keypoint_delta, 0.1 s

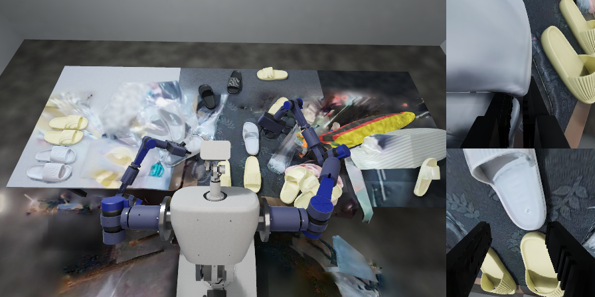R 271 1237 790, -31 95 0, 89 29 -35, 36. L -208 1295 670, 76 65 7, 52 -53 -67, 6. Camera 1412, 1 88 48, 100 -1 0

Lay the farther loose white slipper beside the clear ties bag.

R500500500496499501504502498 L533500507496503522500496512
